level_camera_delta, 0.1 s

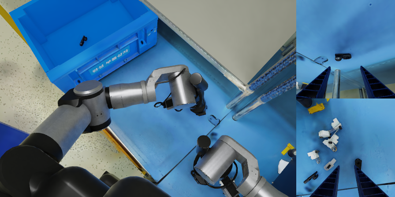R 217 952 -31, 16 96 -23, -81 0 -59, 35. L 209 958 248, 36 93 7, -19 0 98, 68. Camera 1012, 0 97 26, 100 0 0

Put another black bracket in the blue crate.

R505498502500500500501 L504503500500498499501
